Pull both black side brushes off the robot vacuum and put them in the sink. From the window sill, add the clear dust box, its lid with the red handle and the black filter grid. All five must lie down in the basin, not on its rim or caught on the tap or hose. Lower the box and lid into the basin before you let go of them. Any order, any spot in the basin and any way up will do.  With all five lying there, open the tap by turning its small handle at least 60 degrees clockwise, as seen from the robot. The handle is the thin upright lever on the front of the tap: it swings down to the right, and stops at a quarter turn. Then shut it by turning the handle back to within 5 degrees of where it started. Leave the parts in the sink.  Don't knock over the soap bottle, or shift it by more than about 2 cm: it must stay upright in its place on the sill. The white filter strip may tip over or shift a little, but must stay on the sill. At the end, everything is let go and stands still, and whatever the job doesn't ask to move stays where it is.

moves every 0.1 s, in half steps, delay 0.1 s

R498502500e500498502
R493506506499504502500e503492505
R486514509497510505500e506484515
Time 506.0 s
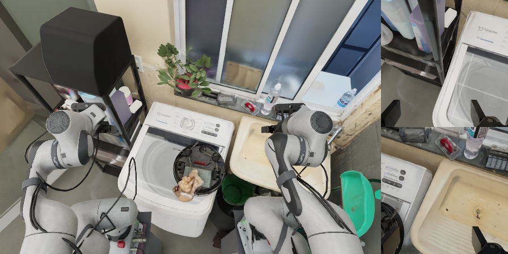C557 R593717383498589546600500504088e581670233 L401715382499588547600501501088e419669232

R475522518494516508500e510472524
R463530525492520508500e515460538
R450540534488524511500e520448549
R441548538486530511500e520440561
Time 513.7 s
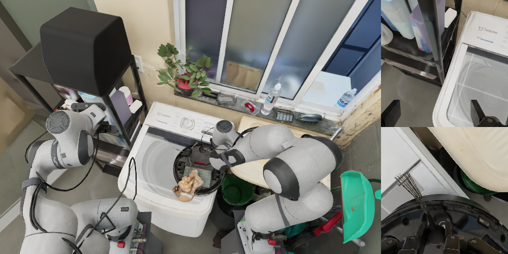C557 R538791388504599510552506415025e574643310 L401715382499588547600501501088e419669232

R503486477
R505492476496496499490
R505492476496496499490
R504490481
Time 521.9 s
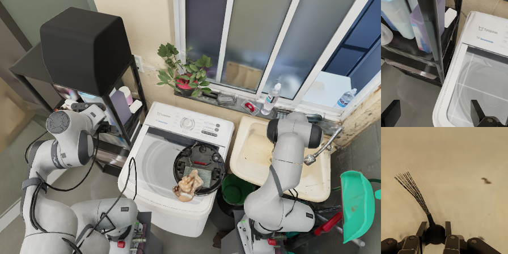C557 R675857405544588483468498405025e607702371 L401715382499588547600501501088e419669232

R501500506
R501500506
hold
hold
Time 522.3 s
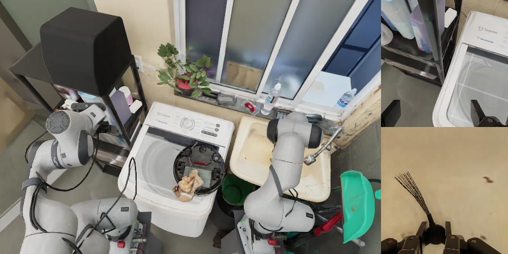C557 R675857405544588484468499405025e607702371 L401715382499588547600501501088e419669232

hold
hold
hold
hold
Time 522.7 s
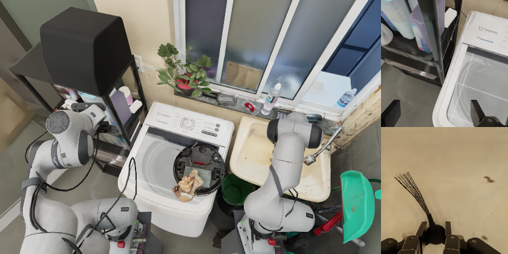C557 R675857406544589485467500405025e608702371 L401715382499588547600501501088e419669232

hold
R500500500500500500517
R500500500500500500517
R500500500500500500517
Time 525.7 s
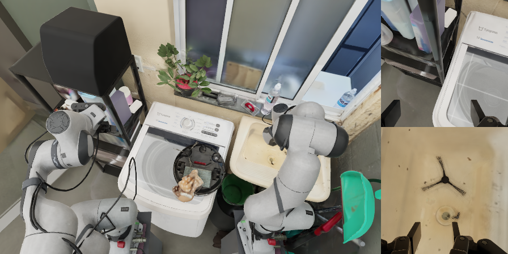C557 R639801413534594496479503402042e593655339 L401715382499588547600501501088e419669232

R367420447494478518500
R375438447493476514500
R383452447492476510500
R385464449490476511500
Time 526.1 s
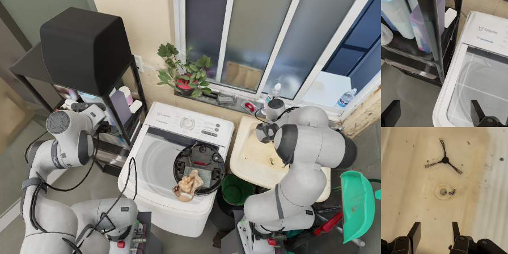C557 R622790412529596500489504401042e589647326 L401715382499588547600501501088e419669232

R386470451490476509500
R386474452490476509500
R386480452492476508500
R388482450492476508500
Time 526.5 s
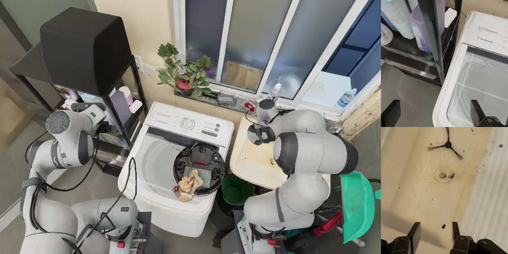C557 R607786410526596503500503400042e585645320 L401715382499588547600501501088e419669232

R390486450492476508500
R392486449489476507500
R392488451489476507500
R394488451491478506500
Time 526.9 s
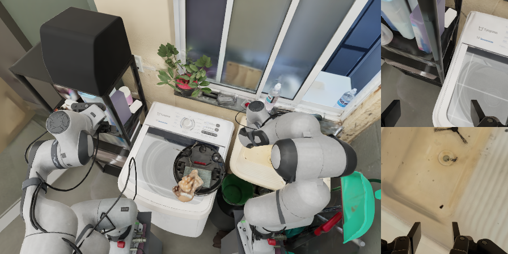C557 R592785408524597505511502401042e582643316 L401715382499588547600501501088e419669232

R394490451491478506500
R396490450491478506500
R398490452491478506500
R398488452491476506500
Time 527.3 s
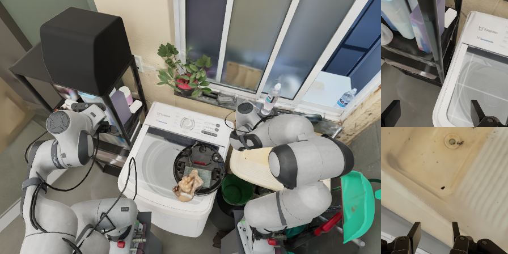C557 R576784406521598507521502402042e580643313 L401715382499588547600501501088e419669232

R400488451491476504500
R402490451491476504500
R402490451491478504500
R402490451491478504500
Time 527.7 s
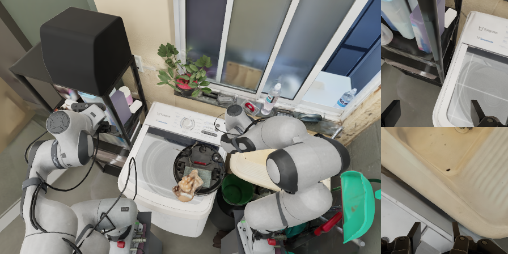C557 R561784404518598509531503405042e577643312 L401715382499588547600501501088e419669232

R403490455491478504500
R404490457491476504500
R403488461490476502500
R403488463490476502500
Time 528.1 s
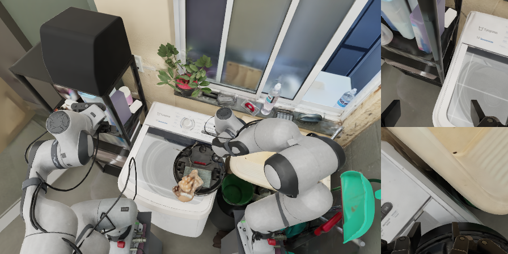C557 R546783400515598510540504409042e575643311 L401715382499588547600501501088e419669232

R401490463488476503500
R402494465488476503500
R400498466488478503500
R400502466488478503500
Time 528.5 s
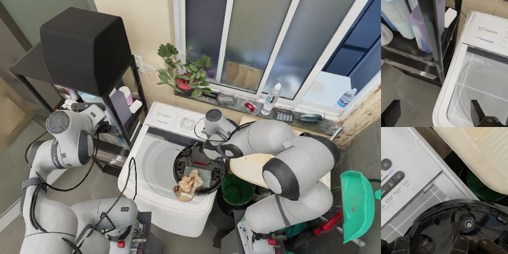C557 R532781398512599512550505413042e573643311 L401715382499588547600501501088e419669232

R398504466488478503500
R400504466488476501500
R400504466488476501500
R400502466486476501500
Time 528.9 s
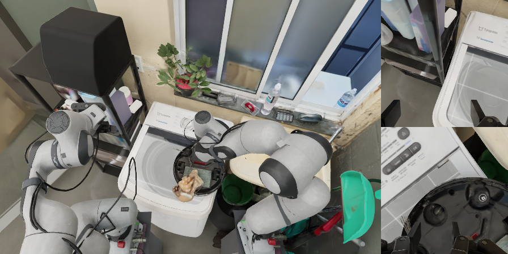C557 R517781396509599514558506419042e570644313 L401715382499588547600501501088e419669232

R404502467488478501500
R430504471487482499500
R440504473487484499500
R449504473487486499500
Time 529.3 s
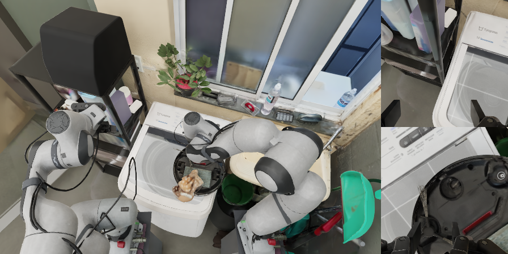C557 R504780394506599514565507424042e567645316 L401715382499588547600501501088e419669232

R453504474489486498500
R456504471489488498500
R463504472489488498500
R469504472489490496500
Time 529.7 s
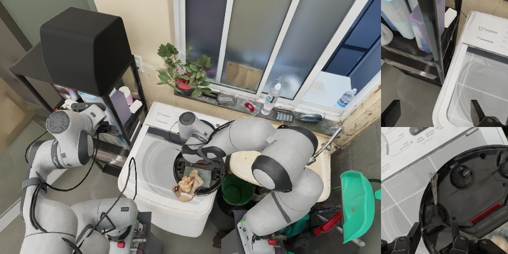C557 R498780394504599513568507427042e565646318 L401715382499588547600501501088e419669232

R473504473489490496500
R475502473489490496500
R475502473489490496500
R477502472491492496500
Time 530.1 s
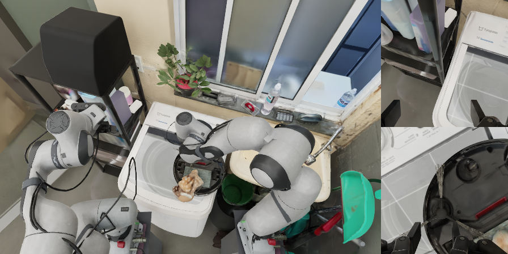C557 R494780393503599513570507429042e564647319 L401715382499588547600501501088e419669232

R482504473491492496500
R488504474491494496500
R494504475491494496500
R497502476491494496500
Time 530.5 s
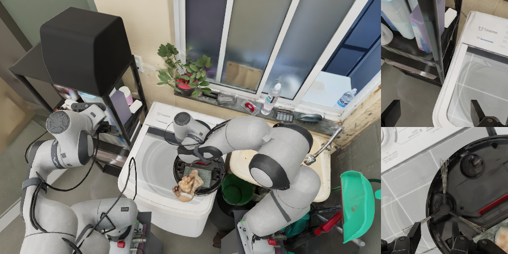C557 R492780393503599513571507430042e564647320 L401715382499588547600501501088e419669232

R497502476491494496500
R497502476491494496500
R495502479491496498500
R496502484494498499500
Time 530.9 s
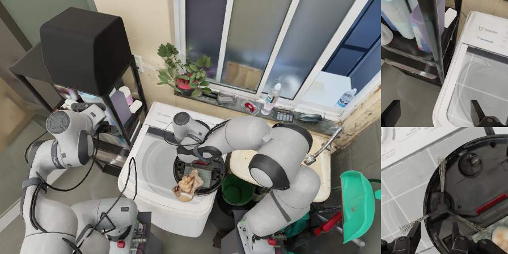C557 R492780392504599511572505431042e563647320 L401715382499588547600501501088e419669232

R498500492
hold
hold
hold
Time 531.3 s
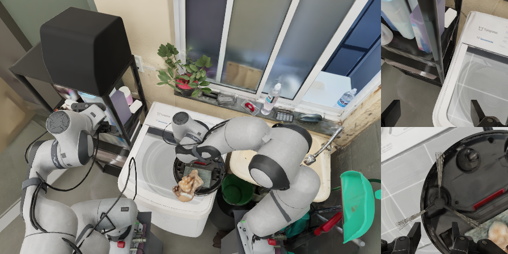C557 R492780390504600509573503431042e563647320 L401715382499588547600501501088e419669232

hold
R509528512
R518554523
R521562528
R521578538
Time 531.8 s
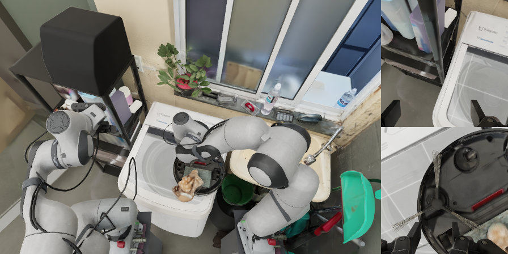C557 R493783390505600507572501431042e562648322 L401715382499588547600501501088e419669232

R520586541
R512566534506500501500
R506554527506500501500
R499542521507502503500
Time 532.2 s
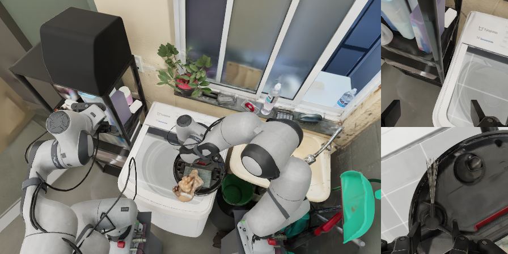C557 R497794393506600506573500432042e560652329 L401715382499588547600501501088e419669232

R496530519507502503500
R496526517509502502500
R495518515509504502500
R495514513509504502500
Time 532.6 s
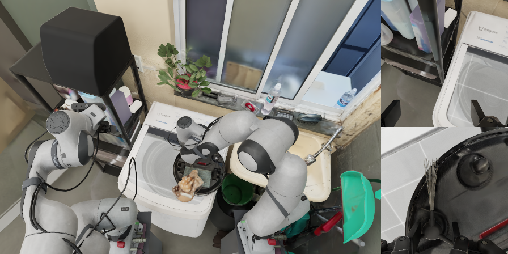C557 R497799394506600505573499432042e559654333 L401715382499588547600501501088e419669232

R494510512509504502495
R496508511509502502495
R496506511507502503495
R496504511507502503500
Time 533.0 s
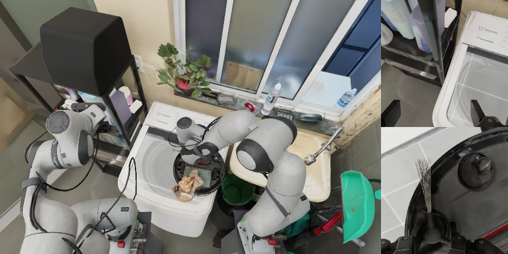C557 R497800394506600506573500432037e558655334 L401715382499588547600501501088e419669232

R496504511507502503463
R496506509507502503465
R498506509507502503468
R500508502504502501475
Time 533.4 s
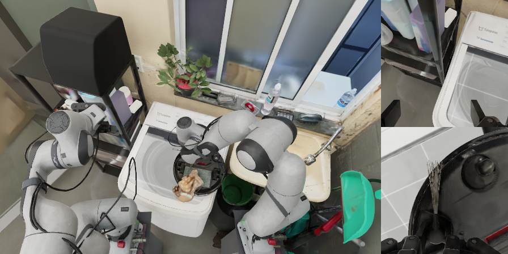C557 R496800395505600507573501432025e558655334 L401715382499588547600501501088e419669232

R500508502504502501475
R500508502504502501475
R500508502
R500508502
R500508502
R500508502
R500506502
R500502502
R500498502
R500492502
R500484500
R500476500
R500462498
R497448497
R497430495
R497414495
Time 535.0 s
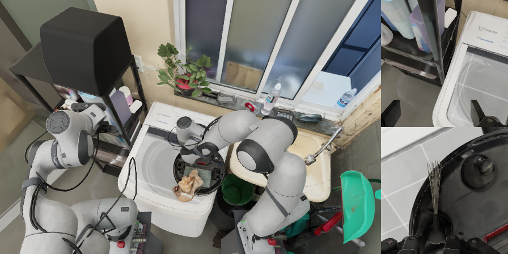C557 R496799395506600507573501431025e559654333 L401715382499588547600501501088e419669232

R499426494
R506448490
R512470489
R513486487
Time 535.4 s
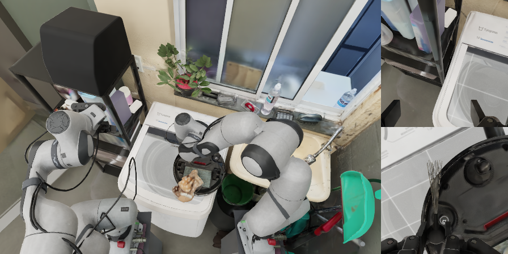C557 R494790396505599509572503431025e560651328 L401715382499588547600501501088e419669232

R514494489
R512496491
R509496494
R503496497
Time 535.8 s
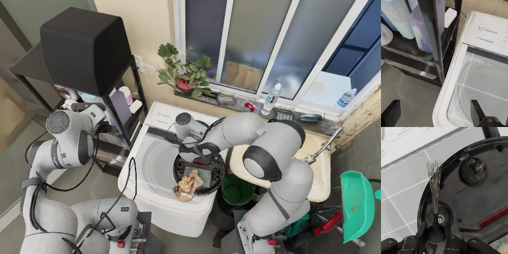C557 R495789395505600508572502431025e561650327 L401715382499588547600501501088e419669232

hold
hold
hold
hold
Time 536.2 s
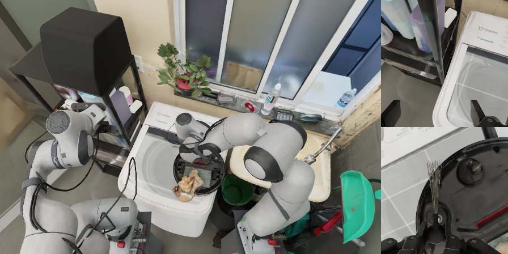C557 R496789394505600509573502431025e562650326 L401715382499588547600501501088e419669232

hold
R524502505500506500490
R549502509502510500490
R576502511501516498490
R591500514503520497490
R597500512503522497490
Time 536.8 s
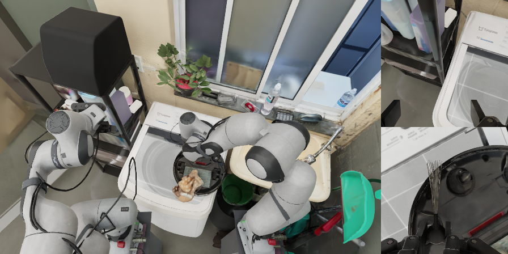C557 R503789395507599507569500428025e563649325 L401715382499588547600501501088e419669232

R597498512504522499490
R595498511506524499490
R591498512506522499490
R591498512506524499490
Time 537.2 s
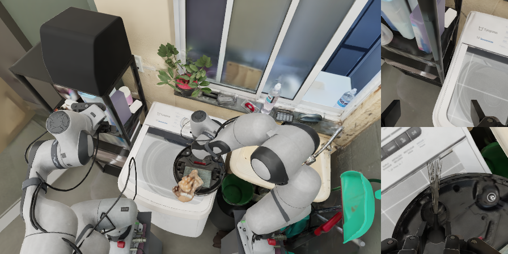C557 R518790397511599506562498421025e567647322 L401715382499588547600501501088e419669232

R591500514506524499490
R592500516508524500490
R592500516508524500490
R592500516508524498490
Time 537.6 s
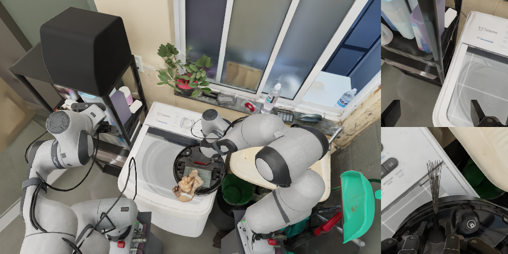C557 R533790398513599505553497415025e571645320 L401715382499588547600501501088e419669232

R592500516507524496490
R592500518507524496490
R595500519509522496490
R595500521509522496490
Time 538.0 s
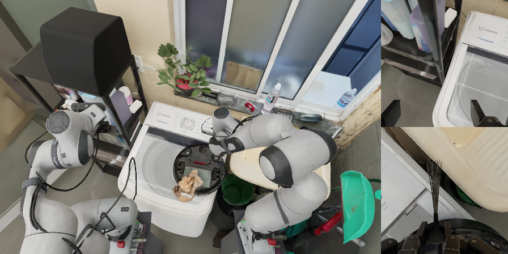C557 R547790399515599503543496410025e574645318 L401715382499588547600501501088e419669232

R595500521509522496490
R595500521509522494490
R595500521509522494490
R595500521509522494490
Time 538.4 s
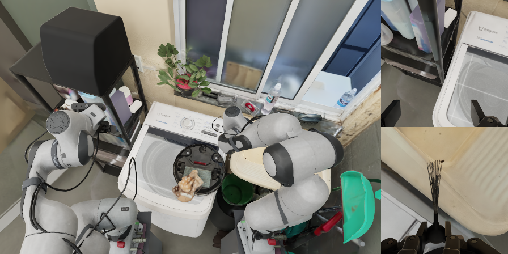C557 R562790401517599502533496406025e577644318 L401715382499588547600501501088e419669232

R595500521509522494490
R595502521509522494490
R595502521509522494490
R597502521507522494490
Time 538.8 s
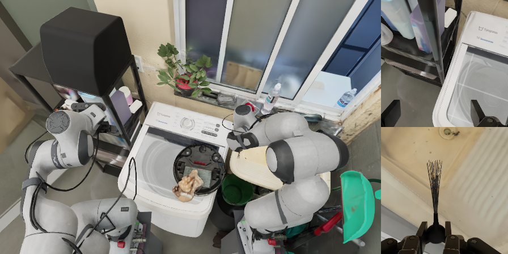C557 R577790402520598500522496403025e580644318 L401715382499588547600501501088e419669232

R596504523507522494490
R598506524507522494490
R599506528508522492490
R598508533508522492490
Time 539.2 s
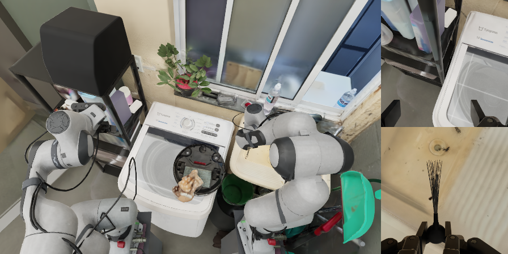C557 R591790403521598499511496401025e582644318 L401715382499588547600501501088e419669232

R598514535506522492490
R601520536506522492490
R601526536506522490490
R603532536504524491490
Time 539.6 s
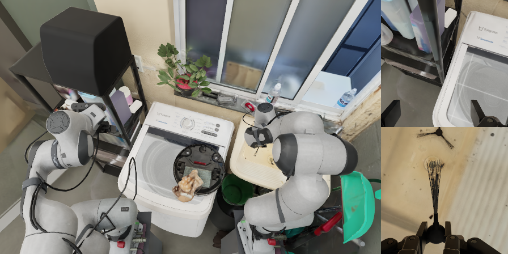C557 R605790403522597498500497400025e585645320 L401715382499588547600501501088e419669232

R603538536504526489490
R601542536504526489490
R601550536503520487490
R600556534503516485490
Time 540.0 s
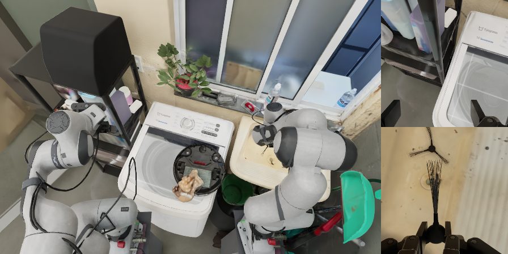C557 R619794404524597494487497401025e588647326 L401715382499588547600501501088e419669232

R600560532502512483490
R597568531502510483490
R593574530502510481490
R591578528502510481490
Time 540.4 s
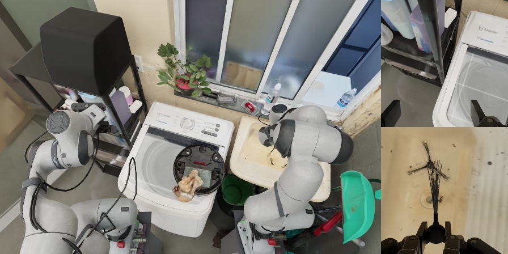C557 R632800405529595492480497402025e591651334 L401715382499588547600501501088e419669232

R586584527500510482490
R584588526500508482490
R582590526500508482490
R580592525502508481490
